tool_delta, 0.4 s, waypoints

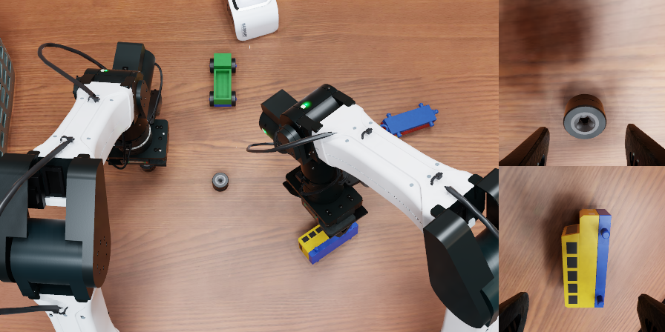R 133 831 210, 17 96 -24, 53 -30 -79, 70. L -162 879 321, 0 100 -1, 100 0 -1, 45. Camera 916, 2 94 33, 100 -2 0

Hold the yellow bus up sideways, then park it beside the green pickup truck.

R498502542500500500510 L500500500500500500501
